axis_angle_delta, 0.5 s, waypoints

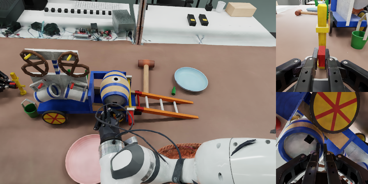R 338 208 135, 99 13 -10, -16 78 -60, 8. L 534 653 55, -2 -98 -21, -100 2 0, 12. Camera -107 182 745, 65 -14 -75, -9 -99 10

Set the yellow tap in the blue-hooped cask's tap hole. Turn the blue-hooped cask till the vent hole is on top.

right position: 0.6 -0.5 -0.4; rotation: -0.99 0.01 -0.12 3.5; gripper: 0.0
left rotation: 0.78 -0.04 0.62 0.1; gripper: 0.0
